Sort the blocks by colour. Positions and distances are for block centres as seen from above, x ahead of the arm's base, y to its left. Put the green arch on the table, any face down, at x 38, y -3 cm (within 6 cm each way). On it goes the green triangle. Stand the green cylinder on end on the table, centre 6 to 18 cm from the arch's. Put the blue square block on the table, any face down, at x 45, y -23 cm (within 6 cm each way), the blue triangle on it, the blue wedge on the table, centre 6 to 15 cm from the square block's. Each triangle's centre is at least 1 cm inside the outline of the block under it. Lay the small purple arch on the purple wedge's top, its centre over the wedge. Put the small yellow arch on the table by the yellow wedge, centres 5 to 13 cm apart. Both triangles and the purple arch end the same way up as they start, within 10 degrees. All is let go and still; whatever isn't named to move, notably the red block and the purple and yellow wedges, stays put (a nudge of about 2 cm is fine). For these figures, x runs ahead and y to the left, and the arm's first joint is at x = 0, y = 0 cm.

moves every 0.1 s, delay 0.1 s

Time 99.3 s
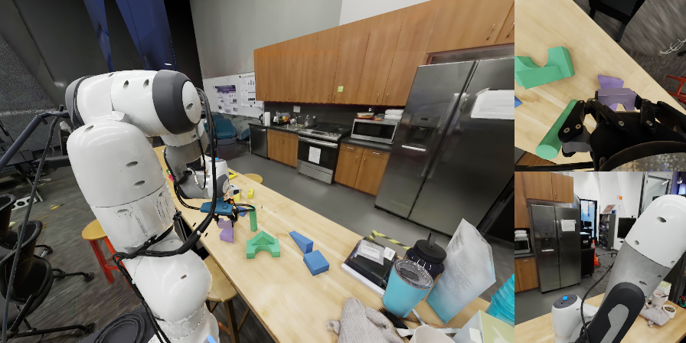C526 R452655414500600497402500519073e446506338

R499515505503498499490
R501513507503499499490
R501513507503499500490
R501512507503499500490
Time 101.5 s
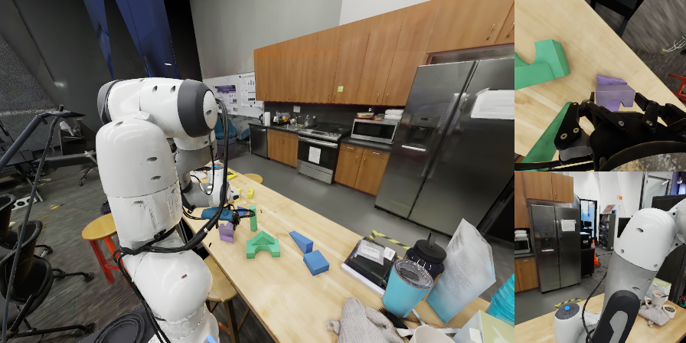C526 R452660416499600501402499519089e449507341

R507432504499503498500
R512443516499504498474
R513460526499504499474
R512479533498505501476
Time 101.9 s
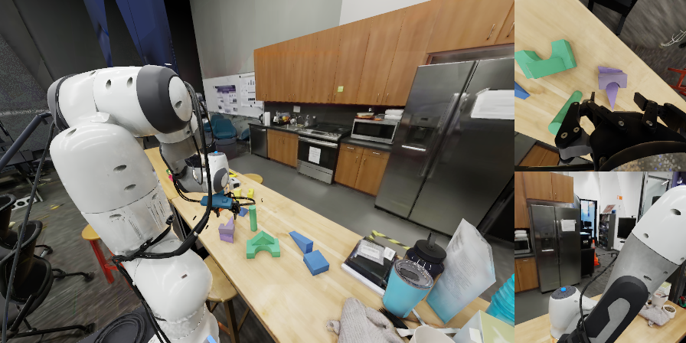C526 R455642423502600503403501524072e443505333

R510493524496505502486
R512502527496506502495
R513508532496506502500
R514509539496507502500
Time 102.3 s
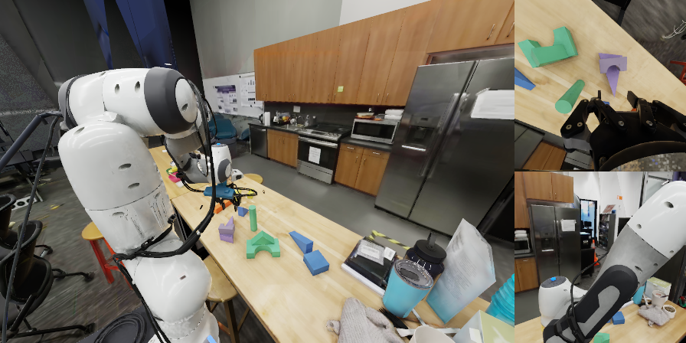C526 R459641431502600503404501528062e446506337

R512509532496505503500
R513510535496506503500
R514511537496506502500
R514510539496507502500
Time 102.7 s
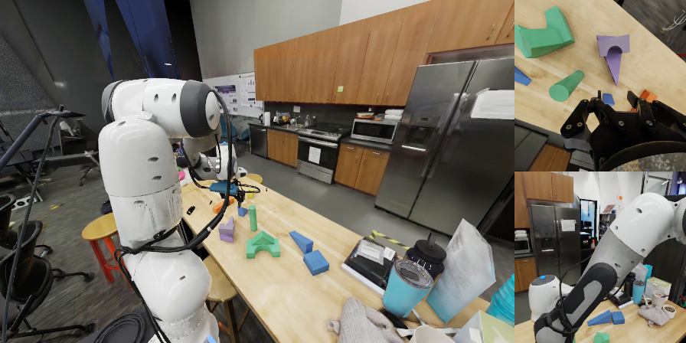C526 R463644444502600503406501535062e455510347

R511509534496506502500
R508511529496505502500
R505511524497504501500
R504510519497503501500
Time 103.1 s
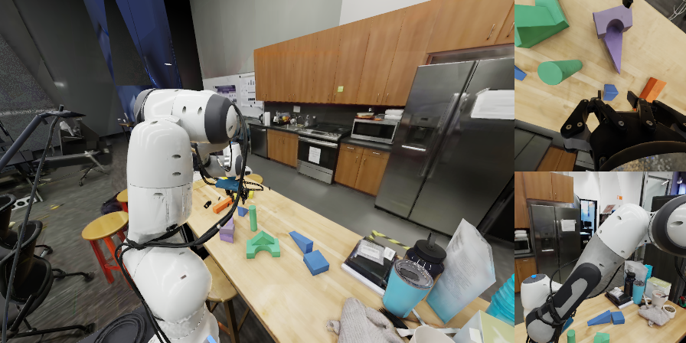C526 R467647452501600503408500540062e461514354

R503508515497502501500
R503506512497502500500
R503504510497502500500
R502502508497502500500
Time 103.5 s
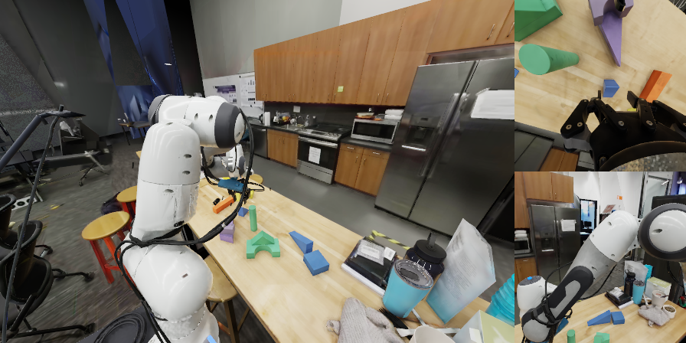C526 R468650457500600503409499542062e463518358

R501502507497501500500
R502502507497501500500
R502502505497501500500
R501500503497501500500
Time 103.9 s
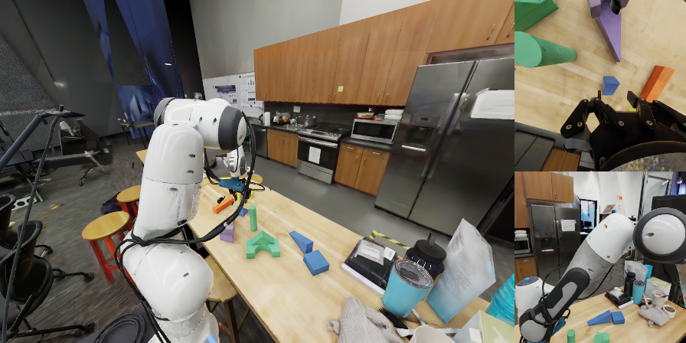C526 R469651460500600503410499544062e464520361

R500499500496500500500
R499498499496500500500
R499497498497500500500
R499497498
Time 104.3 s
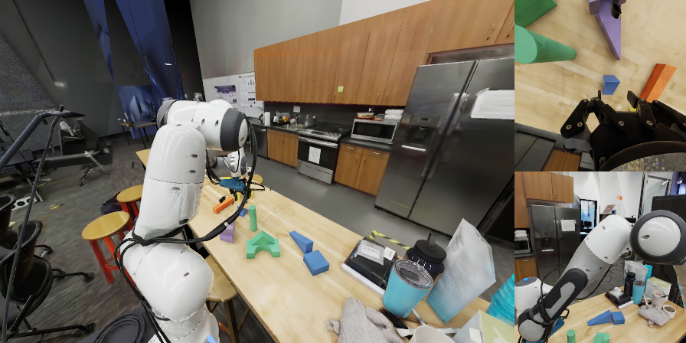C526 R469651460500600502410499544062e465520361

R499497498
R499498498
R499499499
hold
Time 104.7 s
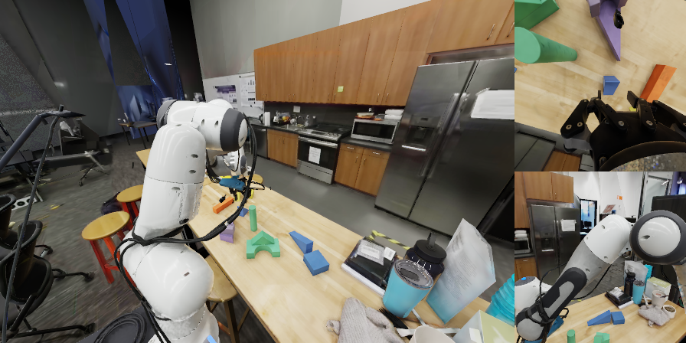C526 R469651460501600500410501544062e465521362

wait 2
R500512501
R500525503
R500534503
R501539505
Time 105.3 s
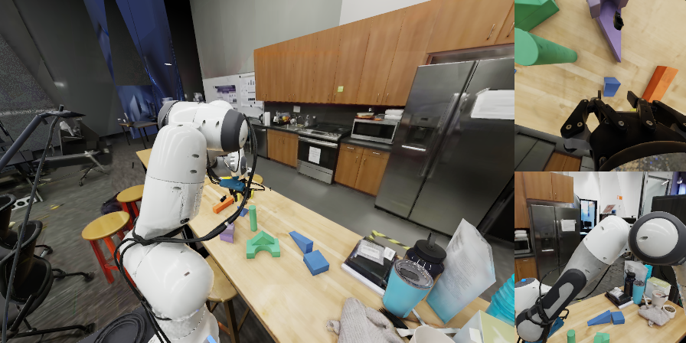C526 R469654459501600498410501544062e465522363

R501536507
R501531508
R501524509
R501520509503500500500
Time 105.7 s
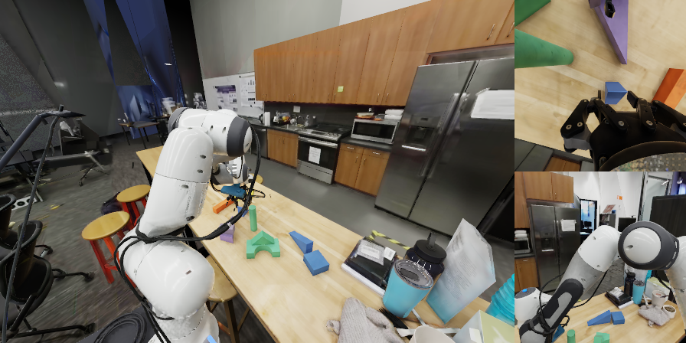C526 R469664459500600497410501544062e467526368

R501513508503500500500
R501508507503500500500
R501503505504500500500
R501501504504499499500
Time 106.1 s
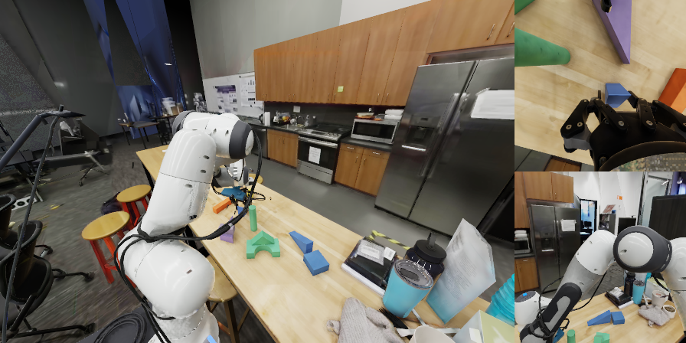C526 R468667459500600497410501544062e468528370

R500501503504499499460
R500501502503500499460
R500501502503500500460
R500501502503500500460
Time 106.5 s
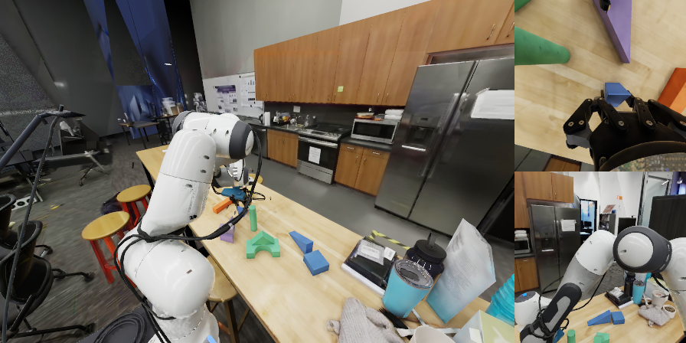C526 R468667459500600497410501544041e468528370

R500491499503500500460
R499481496503500500465
R500464495503500500465
R499448494502500500465
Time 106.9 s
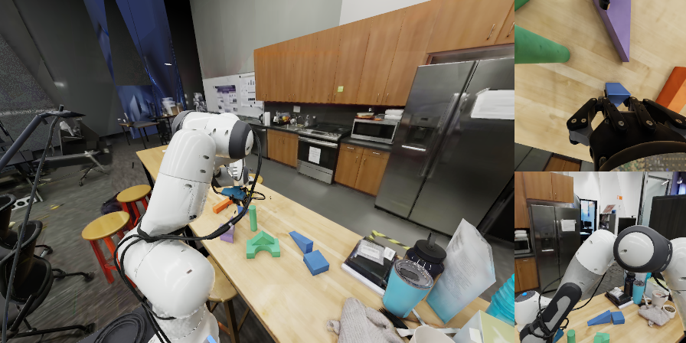C526 R469664460501600499410501544036e467527368

R498455491
R498468488
R497484486
R497495486499498502490
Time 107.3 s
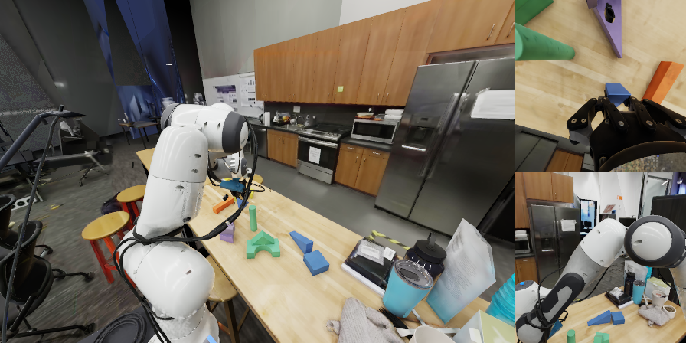C526 R469654461502600501411502546036e465522364

R497499488499498503490
R498498491
R499496496
R500496499
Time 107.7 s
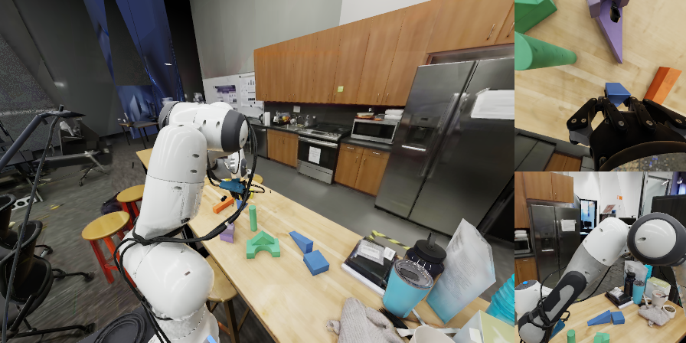C526 R469654458500600499410500544036e465521362

R499497501
R499499501
hold
hold
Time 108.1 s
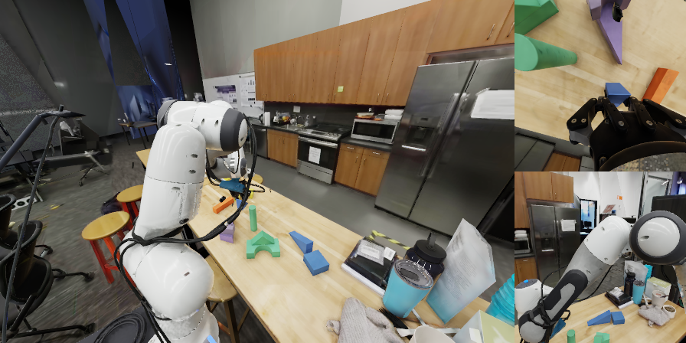C526 R468653458500600499410500544036e464520361

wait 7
R501483501
R502465500500502500490
R506444496500503499490
R509428490499503499490
R517424479499503499490
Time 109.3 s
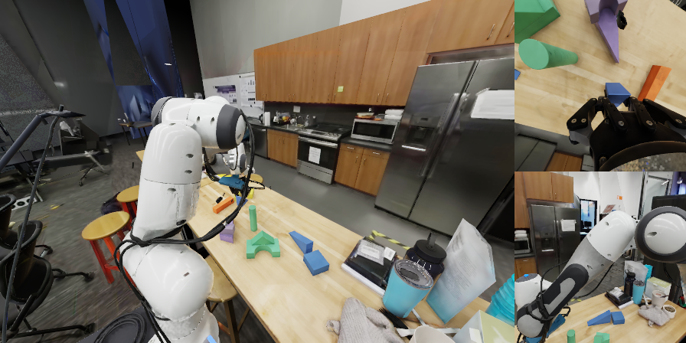C526 R469643458499600501412499547036e462516356

R524426469499503499490
R530446461499503499490
R531466456498503499490
R531481454498503499490
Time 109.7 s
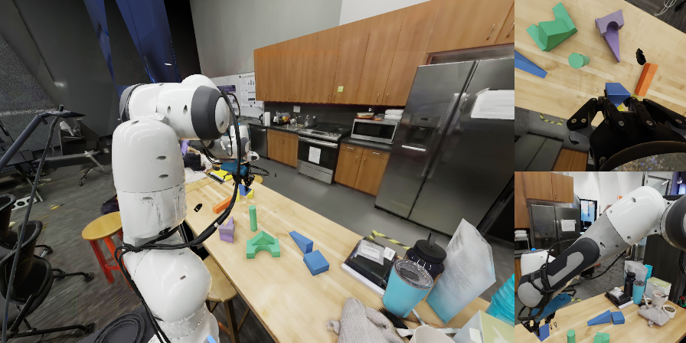C526 R479623450499600501414499551036e455509344

R521491465
R521498465
R523501464499501499490
R527503461499502499490
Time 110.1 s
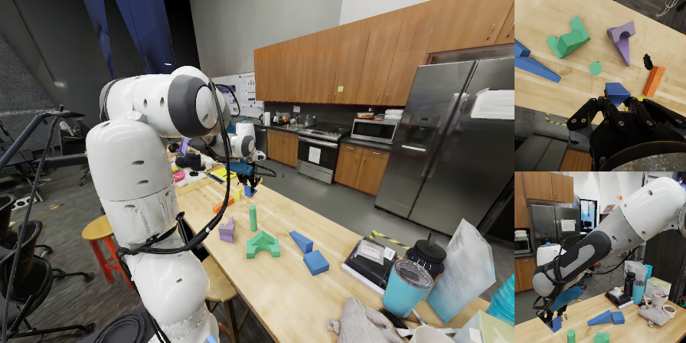C526 R485623441499600500415500552036e453507339

R523502470
R524502471
R525504470502502499490
R529505467
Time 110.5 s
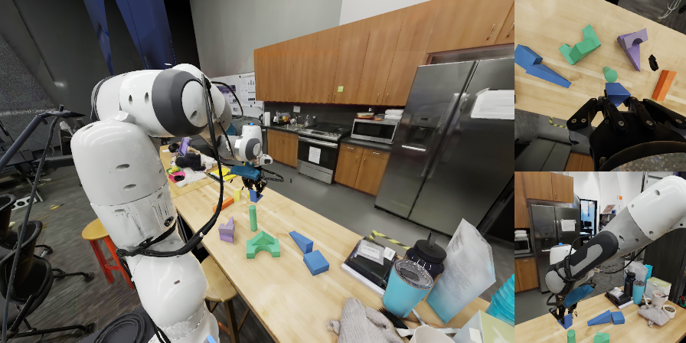C526 R493624431499600498416500554036e451505335

R524504474
R525504473502501498490
R525504472501502498490
R529505467
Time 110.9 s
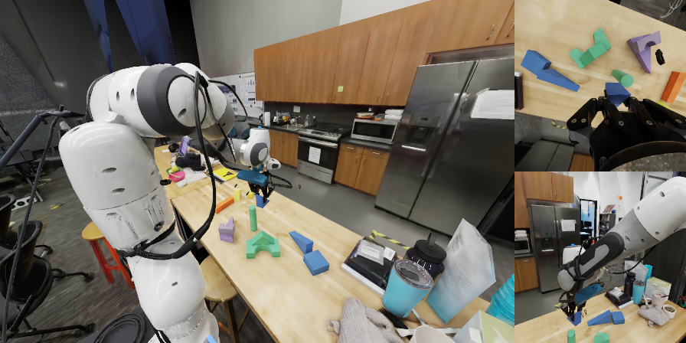C526 R500626423499600498417500556036e451505332

R523504475
R525504474502502499490
R525504472502502499490
R530505468502502499490
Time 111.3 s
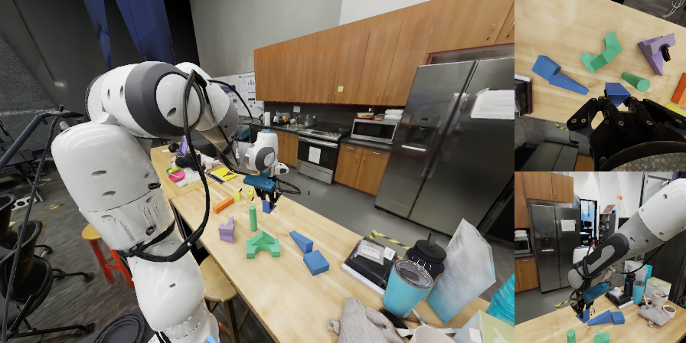C526 R507628415499600498419500558036e451504330

R524504475
R524504474502501498490
R525505473502501498490
R529506469501502498490
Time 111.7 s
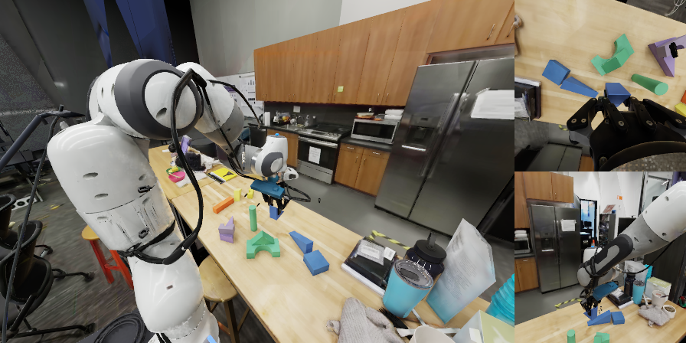C526 R515630406499600499420500560036e451504329

R523504475
R525504474
R527505473501501498490
R531506469
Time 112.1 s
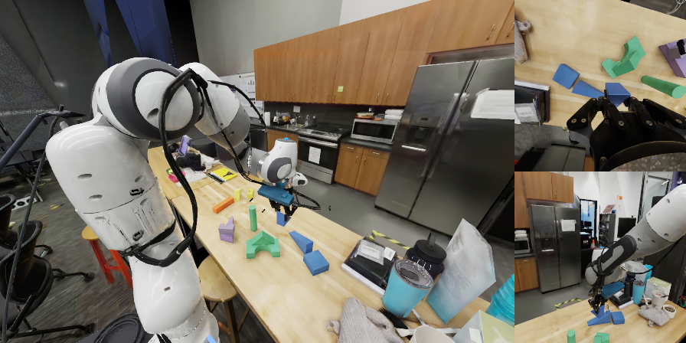C526 R522632398498600499422499562036e452504328

R526505475
R527506474501501498490
R528508473500501498490
R532510469500502498490
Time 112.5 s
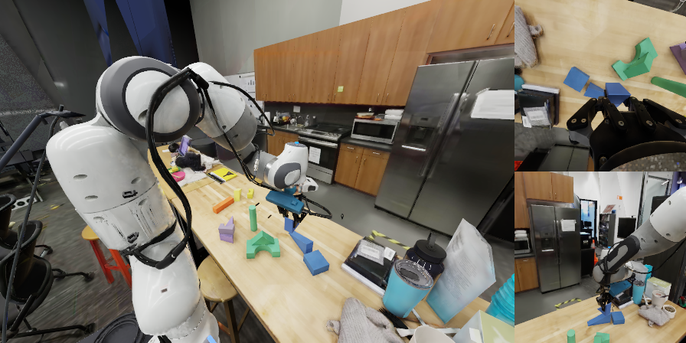C526 R529633389498600500423499564036e454504326

R527509476
R529512475
R530515475500500498490
R534518471499501498490
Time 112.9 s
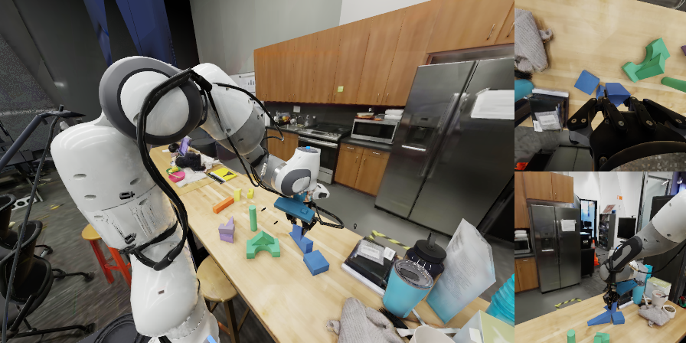C526 R536635381498600500425499566036e457504326

R528515477
R528521478
R529526479499500498490
R530529479
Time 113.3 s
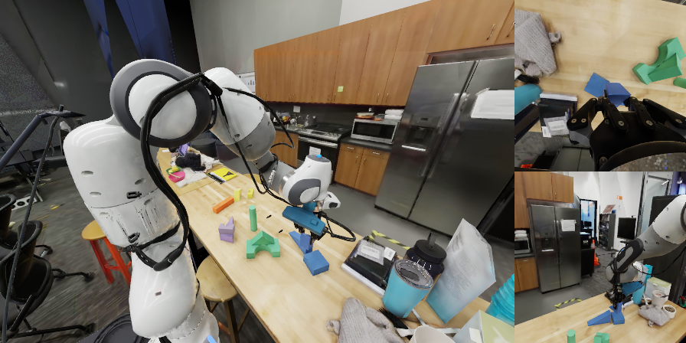C526 R542640373499600501426499568036e461506327

R525524484
R519525491
R515525498
R512525501
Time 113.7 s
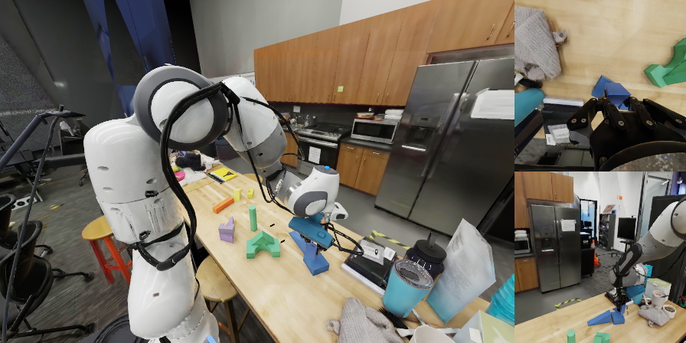C526 R546647369499600500427499568036e467507329

R512523501
R511518501
R511515501
R511512501
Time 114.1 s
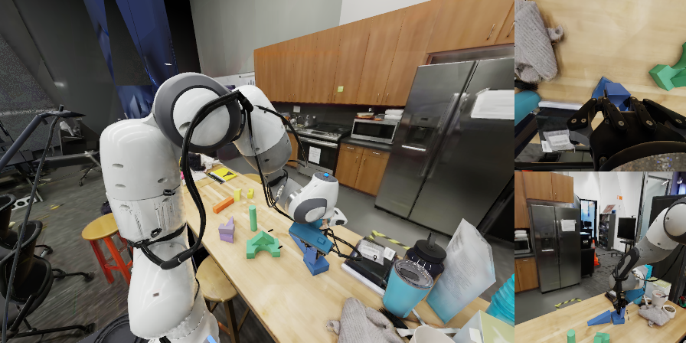C526 R546653369499600500427499568036e471509330

R511512501
R510512501
R510513501
R510513501
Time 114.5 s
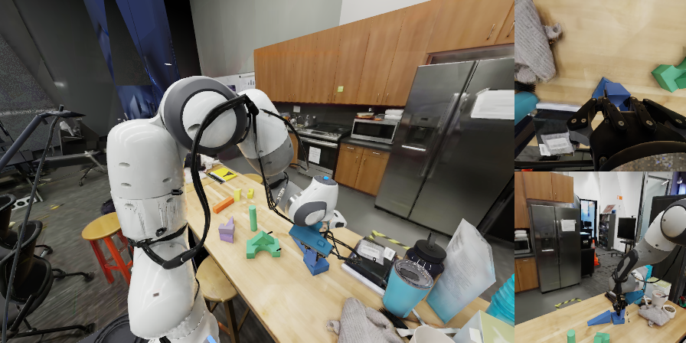C526 R546656369499600500427499568036e473510331

R510510502
R510507502
R510504502
R510503502
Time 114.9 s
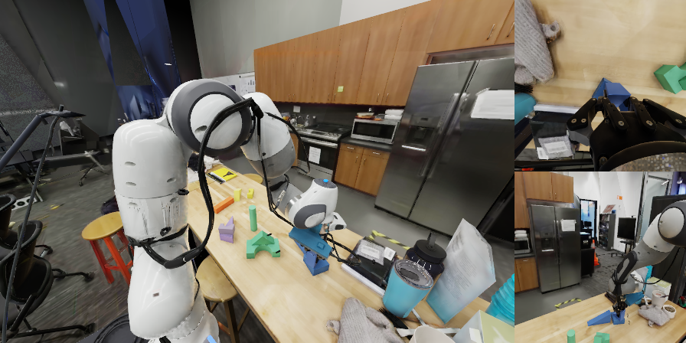C526 R546657369499600500427499568036e474511332

R510503502
R508503501
R506503500
R503502499
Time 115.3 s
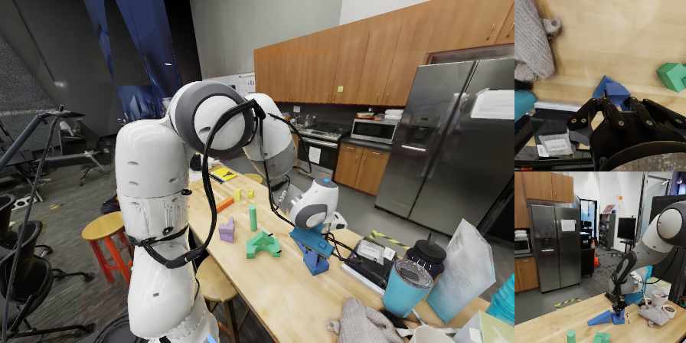C526 R549658369500600500426500567036e475511333

R501501499
hold
hold
hold
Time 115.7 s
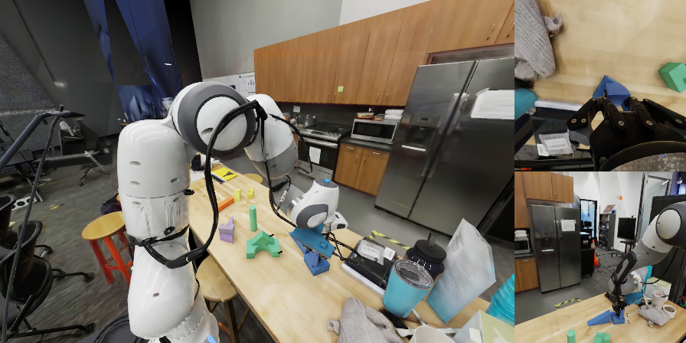C526 R549658369500600500426500567036e476511333

R499501499500501500531
R499501499500501500531
R499500499500501500531
R499499500500501500523
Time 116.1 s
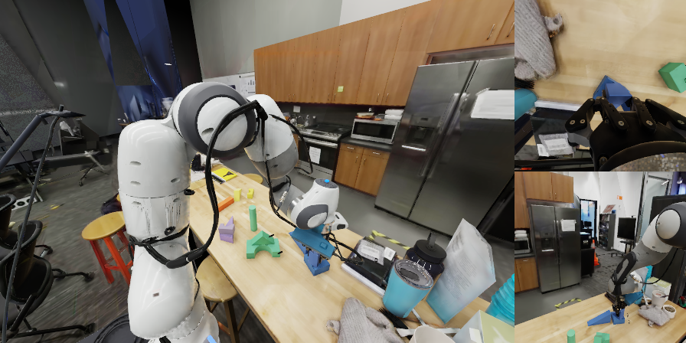C526 R549658369500600500426500567051e476511333

R496488499500501500515
R494478499500501500506
R494463498
R492450498
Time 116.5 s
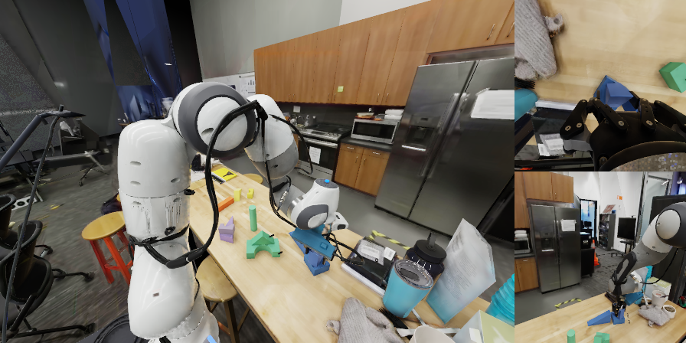C526 R550656369501600500426501567066e474510332

R491439497
R490433496
R490448496
R490466497
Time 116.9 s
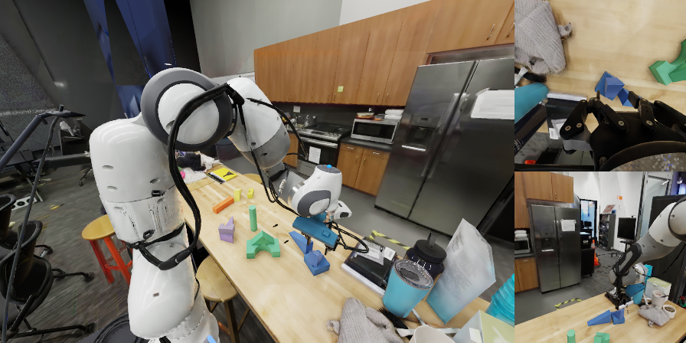C526 R550641369502600501426501567066e466507328

R490483497
R490493497
R490497497499501503500
R490497497
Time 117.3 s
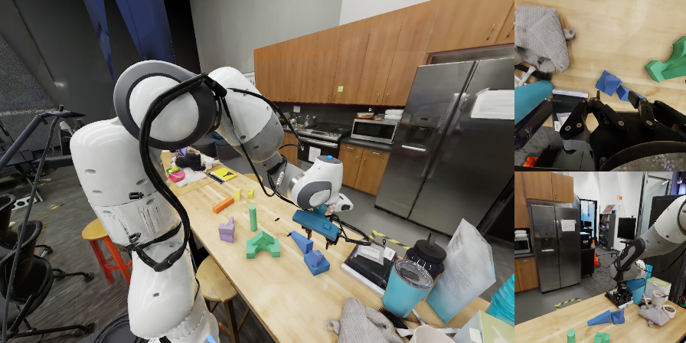C526 R550638369502600500426501567066e462506326

R492496498
R494495499
R496495500
R497496501
